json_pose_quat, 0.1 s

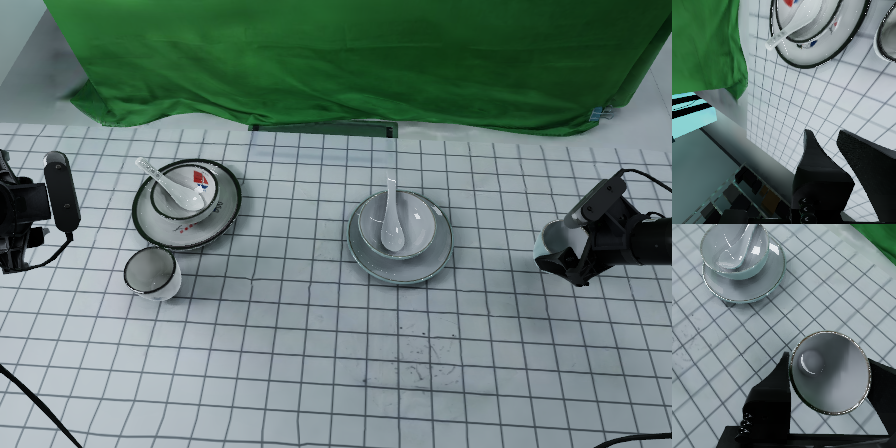R 412 -250 76, 34 41 -85, 75 -66 -1, 71. L 349 487 168, 43 23 -87, -84 -24 -48, 33. Camera 85 63 676, 49 4 -87, 8 -100 0
{"right": {"position": [0.412, -0.250, 0.076], "rotation": [0.120, -0.875, -0.396, -0.251], "gripper": 0.071}, "left": {"position": [0.349, 0.487, 0.168], "rotation": [0.227, -0.781, 0.571, -0.108], "gripper": 0.033}}

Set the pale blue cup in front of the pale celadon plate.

{"right": {"position": [0.415, -0.249, 0.086], "rotation": [0.118, -0.872, -0.397, -0.260], "gripper": 0.031}, "left": {"position": [0.349, 0.487, 0.169], "gripper": 0.034}}
